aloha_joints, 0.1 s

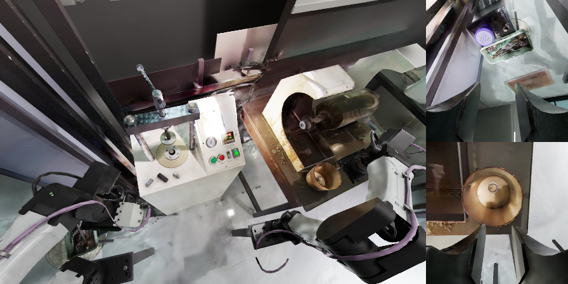R joints -57 76 58 -42 12 20, 145 -576 141, 9 -53 -85, -98 -18 0, 34. L joints -28 68 49 -71 0 76, 164 262 110, 2 -1 -100, -97 24 -2, 44. Camera 52 -1 732, 43 -17 -89, -20 -98 10
[-0.488, 1.186, 0.863, -1.232, 0.000, 1.322, 0.50, -0.994, 1.328, 1.018, -0.732, 0.210, 0.342, 0.39]

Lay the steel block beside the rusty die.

[-0.483, 1.181, 0.833, -1.228, -0.003, 1.302, 0.50, -0.994, 1.328, 1.018, -0.732, 0.210, 0.342, 0.38]
